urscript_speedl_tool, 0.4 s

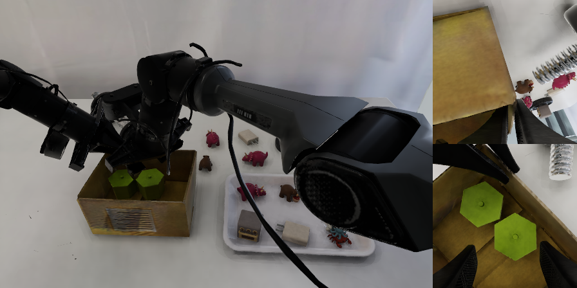R -134 353 411, -31 91 28, 68 1 73, 56. L -199 362 467, 66 73 17, 6 -27 96, 6. Camera 457, -1 60 80, 100 1 0

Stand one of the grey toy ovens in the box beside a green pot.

speedl(in_tool([-0.001, -0.001, 0.002, 0.00, 0.00, 0.00]), a=5) # right
rq_move(112) # right
speedl(in_tool([0.000, 0.000, 0.000, 0.00, 0.00, 0.00]), a=5) # left
rq_move(252) # left
